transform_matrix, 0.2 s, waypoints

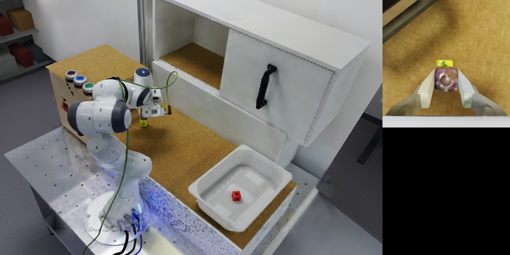R 331 254 77, 16 23 -96, 81 -59 0, 36. Camera -550 -820 1177, 58 49 -65, 68 -73 6
matrix: 0.568 0.807 0.162 0.331 0.775 -0.591 0.226 0.254 0.278 -0.003 -0.961 0.077; gripper: 0.036

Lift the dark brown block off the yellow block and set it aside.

matrix: 0.567 0.807 0.163 0.334 0.776 -0.590 0.223 0.216 0.276 0.000 -0.961 0.103; gripper: 0.000
